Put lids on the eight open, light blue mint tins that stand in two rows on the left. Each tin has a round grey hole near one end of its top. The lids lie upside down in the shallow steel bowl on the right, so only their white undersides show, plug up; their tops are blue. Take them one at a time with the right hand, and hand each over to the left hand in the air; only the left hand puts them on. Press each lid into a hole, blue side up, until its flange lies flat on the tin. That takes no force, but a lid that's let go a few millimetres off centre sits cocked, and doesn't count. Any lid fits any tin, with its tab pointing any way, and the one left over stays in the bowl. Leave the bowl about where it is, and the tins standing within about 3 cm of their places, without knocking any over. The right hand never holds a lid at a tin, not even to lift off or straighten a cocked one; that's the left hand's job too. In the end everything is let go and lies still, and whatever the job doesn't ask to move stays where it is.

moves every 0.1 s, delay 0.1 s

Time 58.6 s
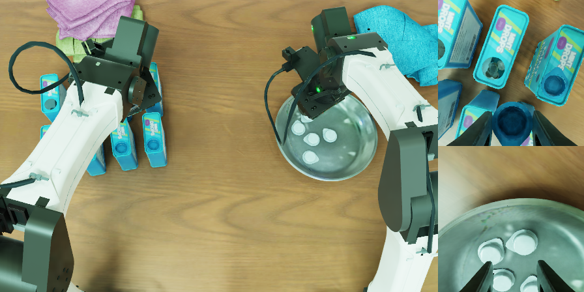C571 R550714345493599509581500558031 L461694340485592537590497543029

R503501509500496495500 L483500510502496504490
R499499506500496497500 L489499508502497502490
R497499505500496499500 L492500506501498502490
R496499505500497499500 L494499506
R496500505 L495499506
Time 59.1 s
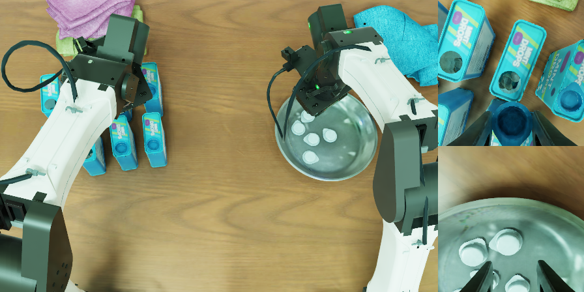C571 R552715347500600508580495560031 L457694341482591537589499545029

R497500503 L495499506
R498500502 L495498506502498501490
R499500501 L496498505
L498497504
L499497503
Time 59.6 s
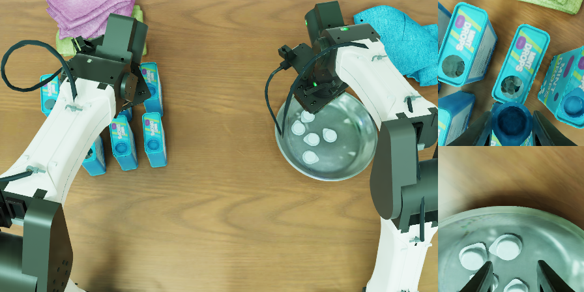C571 R551715348500600508579495561031 L456695342481591538589500546030

L500498502
L500498502
L501498502
L500498502
L500498501
L500499501
L501500500
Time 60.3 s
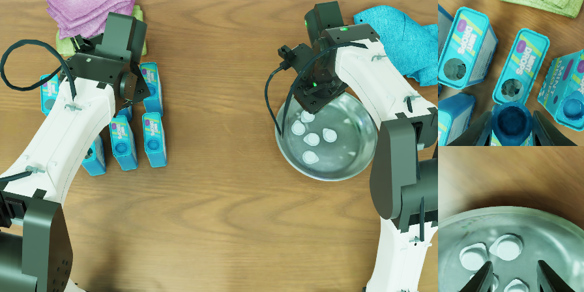C571 R551715348500600508579495561031 L456694343480590538589500546030

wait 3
R501505498499500500500 L500503501
R501509497498500500500 L499506503
R502518493495500500500 L497512505
R502524490493500499500 L496517506
R502524490493500499500 L495520505
R502521491494500499500 L495521503498501500490
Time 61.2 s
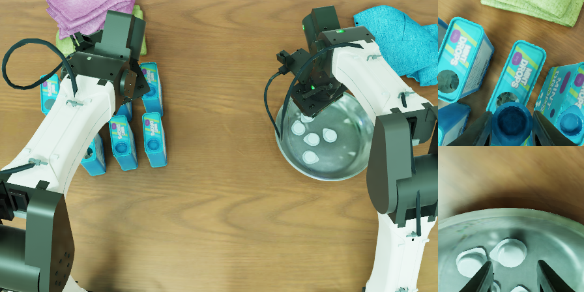C571 R551720347501600503579497562031 L455696346480589541588498547030

R501513493496500500500 L496518499
R501507495 L498516494497501500490
R501503496 L499515490496501501490
R501503497 L500514490495501501490
R501503497 L499513490495501501490
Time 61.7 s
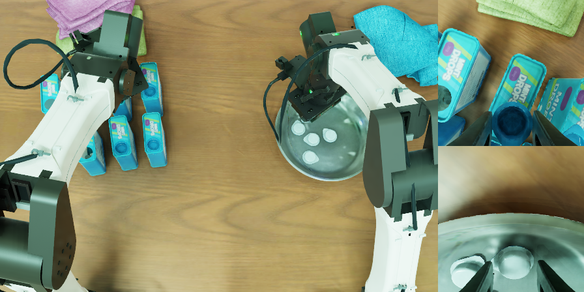C571 R551724346502600500579499562031 L454698349480588543588497548030

R501502497 L500512491496501500490
R501503497 L500511491496501500490
R501502497 L500510492496501500490
R501502497 L500506495
R501502497 L501504496
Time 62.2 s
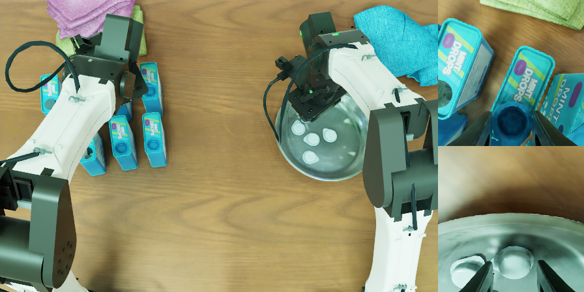C571 R551724346502600500579499562031 L454701348480589541588499548030

R500502497 L501503497
R500502497 L501502498
R500502497 L501501499
R500502498
hold
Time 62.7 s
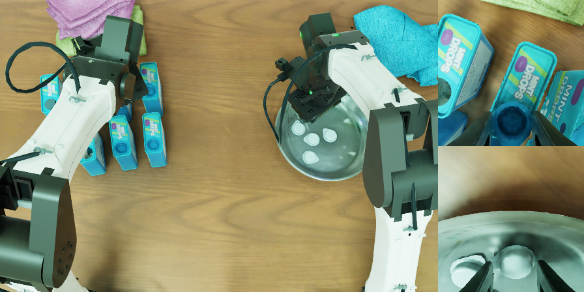C571 R552724345502600499578499562031 L454701347480590540588499547030

hold
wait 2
R500501500500500500494 L500502500
R500502499499500500494 L500505500499500501490
R500505498 L499506499
R500506498498500500500 L499506500
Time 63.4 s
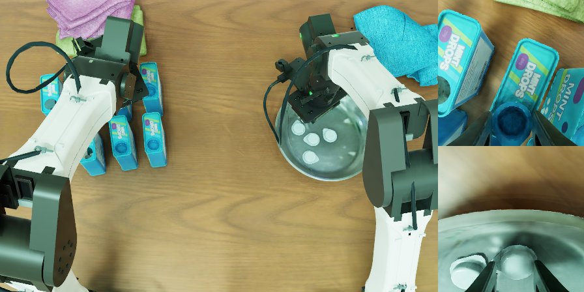C571 R552725345502600498578500562027 L454702347480590538588499547030

R500504499 L500503500
R500503500
R500503501 L500500501
R499503501
R499501501500500500483
R499500501500500500483 L500501501
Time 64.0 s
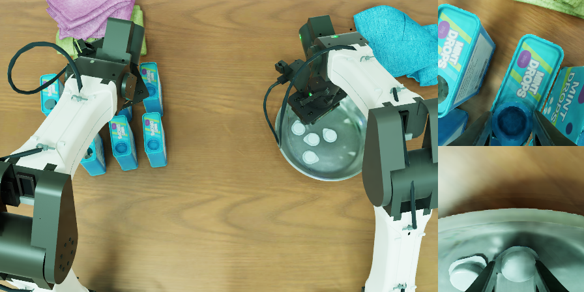C571 R552725344502600498578500562023 L454703346480591537588500547030

R500501501500500500491
R500501501500500500493
R500500501500500500493
R500501501500500500493
R499495503502500500490 L499500500499500500515
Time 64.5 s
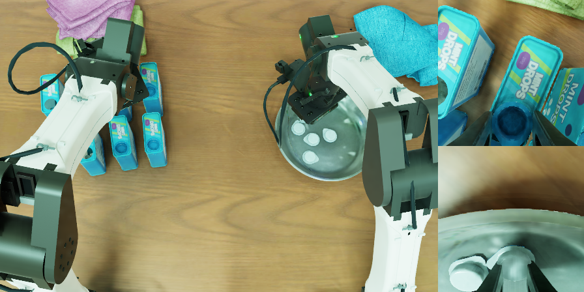C571 R552725344502600498578500562017 L454704347480590538588500547030

R499489504503500501490 L499500499499500500515
R497477506507501503490 L500500500500500500510
R495465507512501505490 L500499500
R488454504518503511490 L500492500502500499500
R482444502523504516490 L500484501504500499500
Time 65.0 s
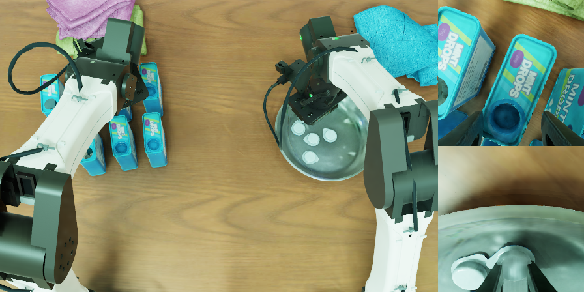C571 R551724344500600501579499562017 L454704347480590538588500547043

R474442494524505523490 L503475500508500496500
R469448486524505528490 L505466498512499492500
R464452477523503534490 L515460492520496479500
R460452472522500538490 L523458486525493467500
R456448468522495541490 L533461474526493452500
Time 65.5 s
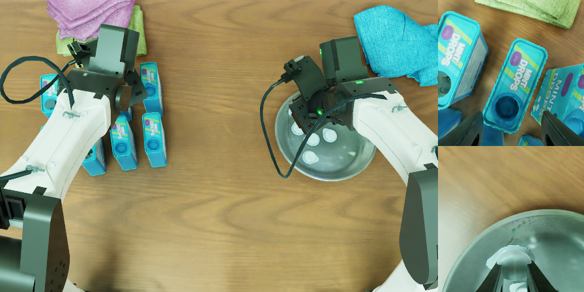C571 R542709341472589535581502559017 L456698345488586549587486547043

R454446465522491542490 L541463467526496441500
R453446461521485541490 L550463459524504434500
R453447458519480540490 L556462454521512431500
R454450457517474536490 L558464450515523435500
R455453455515470532490 L558467447510532441500
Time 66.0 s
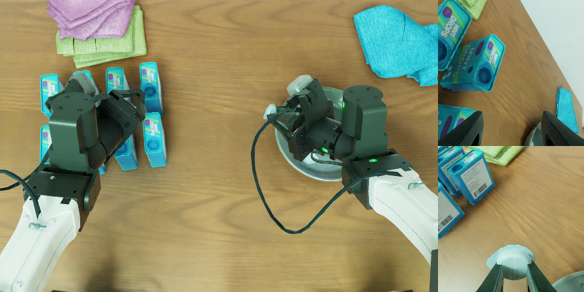C571 R526692331429545555566514573017 L468683334537546581550417524043

R459457455513468526490 L555471448504538453500
R462464456510467521490 L552476449500540464500
R469475461506469515490 L546486459496534476500
R474478465505472511490 L542492466494528484500
R481482473504478507490 L536495475494519491500
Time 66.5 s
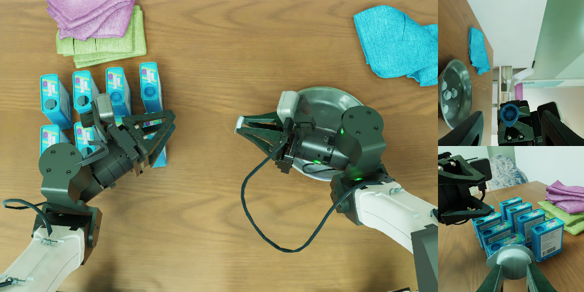C571 R511678320405508529530508595017 L485673320578504562506400499043

R486482480504484505490 L530496483495511494500
R492484489503490504490 L520495490497506497500
R495484496503494503490 L512495495499503498500
R497485499502497502490 L505494498
R497485501503498502490 L503494499
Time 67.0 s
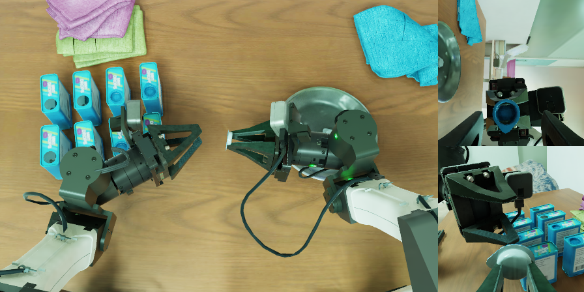C571 R507677313401503513513509599017 L494673315586502551501400503043

R497485502503499502490 L502494499
R497485502503499502490 L503494499
R498487501503499501490 L503494499
R499490500503500501490 L502494499
R500492499 L501494500
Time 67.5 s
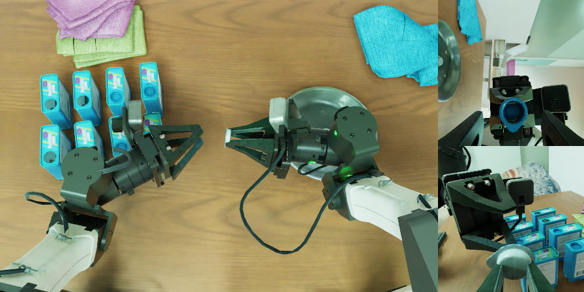C571 R507675314401502512512508599017 L495673314586502551500400504043

R500494499 L501494500
R500496500 L501494500
R500498500 L501494500
L500495500
L500496501
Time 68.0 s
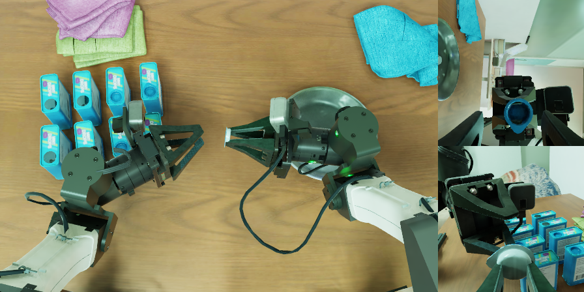C571 R507673314401501512512506599017 L495672314586502550500400504043

L500497501
L500497501
L500498501
hold
hold
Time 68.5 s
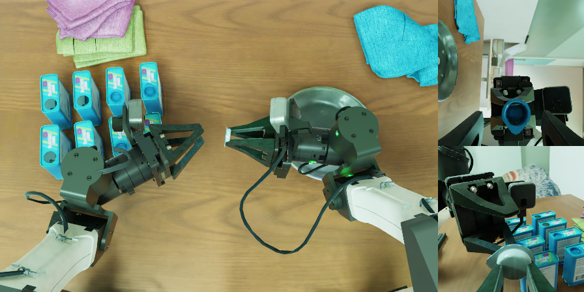C571 R507673314401501512512506599016 L495672314586501550500400503043

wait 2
L505499500
L509499499
L517498498
L521498499
L519499501
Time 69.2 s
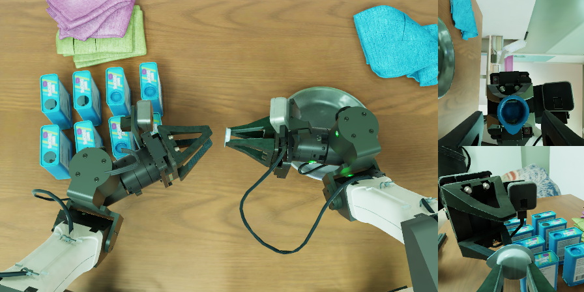C571 R507673314401501512512506599016 L500671313588501548499400502043

L514500503499496500500
L507503504498496500500
L502505505498496501500
L500505505498497501500
L500505504
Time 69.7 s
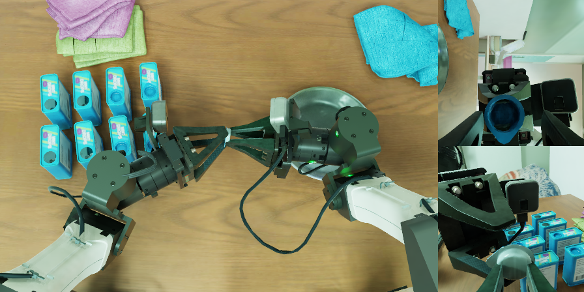C571 R507673314401501512512506599016 L505669313587500550499400501043

L500505502
L500505502
L500505501
L500505501
L500503500
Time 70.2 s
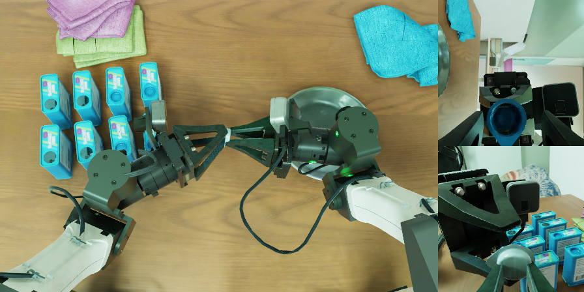C571 R507673314401501512512506599016 L504670313586501551499400502043

L500502500
hold
hold
hold
L500501500500500500477
L500501500500500500477
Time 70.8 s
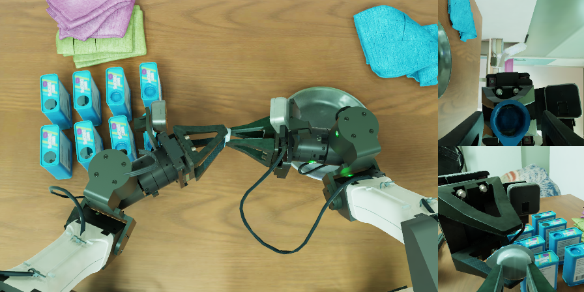C571 R507673314401501512512506599016 L504670314586501551500400503038

L500501500500500500489
L500500500500500500492
L500500499500500500492
L500500500500500500492
R500501500499500500517
R500501500499500500517
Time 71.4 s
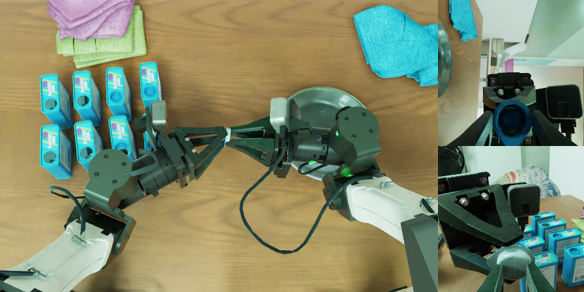C571 R507673314401501512512506599018 L504671314586501551500400503030

R500501500499500500512
hold
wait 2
R504501500 L496500500
R509501500 L491500500
R521507503493507498500 L475504501497493506490
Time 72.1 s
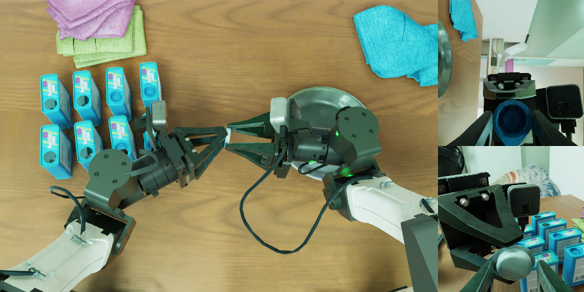C571 R507673314401501512512506599031 L504671314586502551500400503030

R532513506486514497500 L459508502494486511490
R542521513477525494500 L444505501495478521490
R545526520472533491500 L436506502495473530490
R547532528467539484500 L431504507496474544490
R549535534465542479500 L427498513496477555490
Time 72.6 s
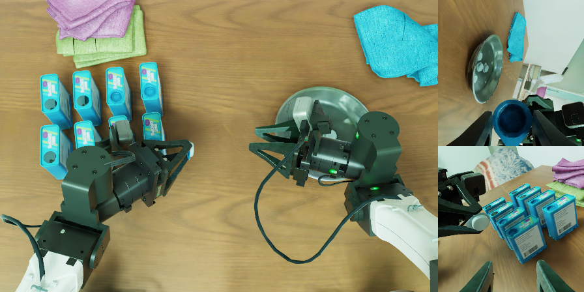C571 R519682315407519533537536586031 L487681311568539562522408533030

R551535542467541470500 L424502515492486564490
R554530550469539463500 L421507515488493569490
R556532549471532457500 L425510514485501566490
R556542545469527454500 L428512510482506562490
R551545537471518455500 L440509508485506549490
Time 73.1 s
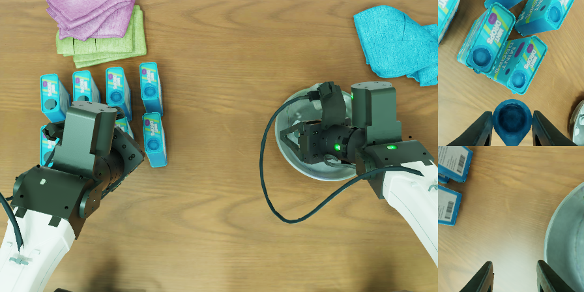C571 R538698325449577538586542529031 L463686312510587548573461556030

R546543532474512458500 L449508507489505537490
R536534524482507466500 L461506504494501523490
R528527519487503474500 L469506502498498513490
R518516511493502484500 L477505501499497507490
R510510508497501491500 L482507499499497505490
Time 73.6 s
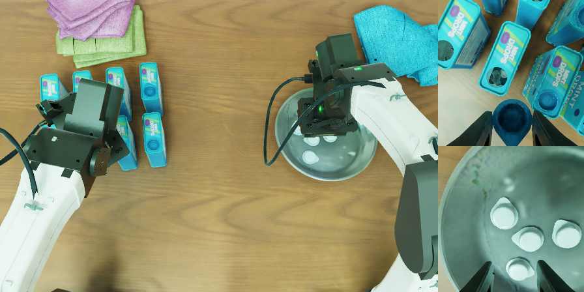C571 R551713333494599510599505510031 L449690314479591537583497556030

R505505504498500496500 L487508497499498504490
R502504504 L490508496498499503490
R501504504 L491508495497499503490
R501504503 L491508495498499502490
R500503503 L491508495498499502490
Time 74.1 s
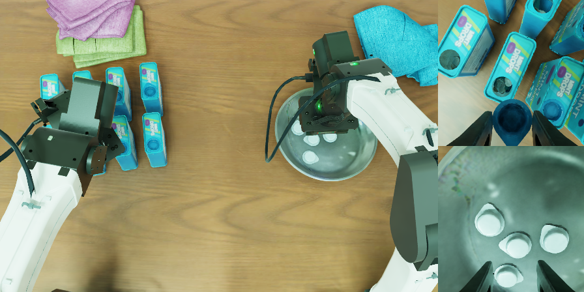C571 R552714334498600509600501509031 L447690315477590538582497557030

R500503503 L492508495498499502490
R500503502 L494505495
L497502498
L498501499
hold
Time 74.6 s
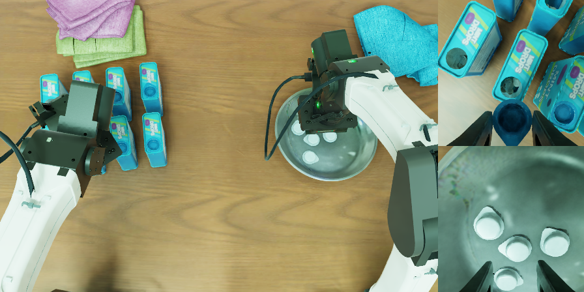C571 R552715334499600508600500509031 L445692314476590536582500557030

hold
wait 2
R501505498499500499500 L499502501
R501509497498500499500 L498505503
R502518494495500499500 L497511505
R502524491492500498500 L496517506
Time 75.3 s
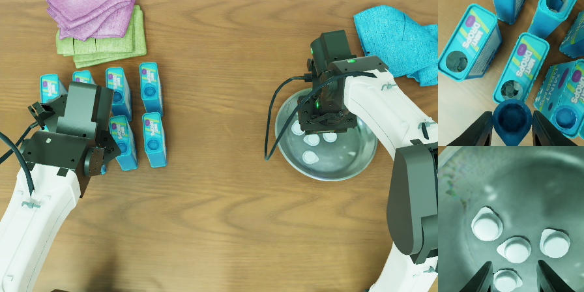C571 R553716334500600506600500509031 L444693315475590537582499558030

R502524490492500499500 L496521505499501500490
R501519493494500499500 L496522504
R501509497 L498517502
R500504499 L500512501
L502508500
